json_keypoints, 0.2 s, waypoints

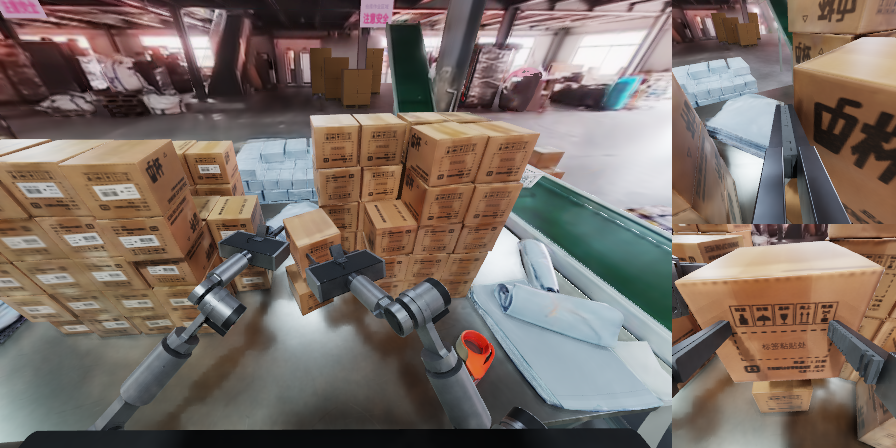R 603 35 325, 84 43 -32, 44 -90 -4, 76. L 712 170 324, 93 -29 -21, -30 -95 -2, 0. Base. Head 0 36. Camera 141 -1 754, 81 0 -58, 0 -100 0
{"right": {"points": [502.0, -16.9, 363.6, 581.9, 77.9, 327.1, 624.6, -8.0, 323.5]}, "left": {"points": [600.0, 205.0, 349.1, 709.2, 160.9, 324.0, 715.2, 180.0, 324.4]}, "base": [0.0, 0.0, 0.000], "head": [0.000, 0.628]}

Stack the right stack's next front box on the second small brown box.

{"right": {"points": [509.4, -2.0, 333.2, 592.5, 89.8, 296.5, 632.1, 2.9, 292.9]}, "left": {"points": [608.4, 220.9, 316.7, 716.1, 173.7, 291.1, 722.6, 192.6, 291.5]}, "base": [-1.0, 0.1, 0.001], "head": [0.000, 0.624]}
